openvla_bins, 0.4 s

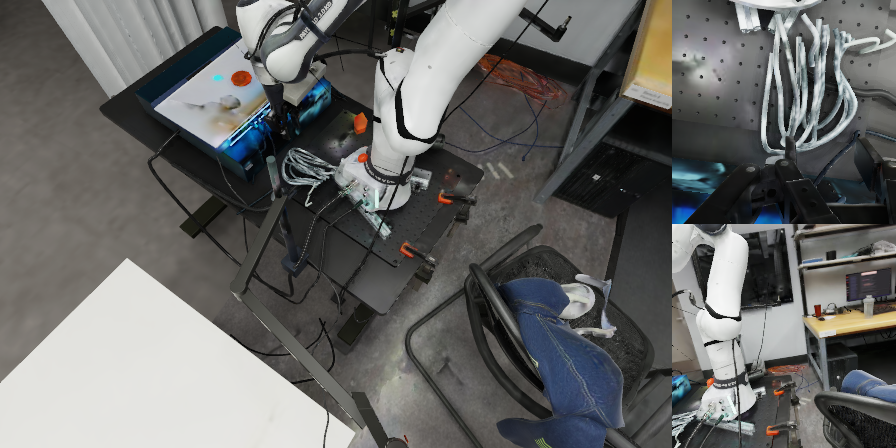R -123 -257 1043, 14 58 80, -49 75 -45, 48. Camera 977, 0 -47 -88

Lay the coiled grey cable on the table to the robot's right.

135 128 141 127 135 139 253
